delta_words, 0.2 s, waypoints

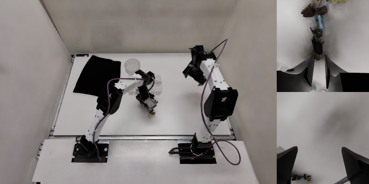R 339 788 571, 29 91 29, 71 -1 -70, 86. L 36 937 488, 24 92 -31, -79 -1 -62, 21. Camera 954, -1 85 52, 100 1 0

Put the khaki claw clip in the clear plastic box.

R right 0 close 1 L up 36 away 1 ccw 3 close 7
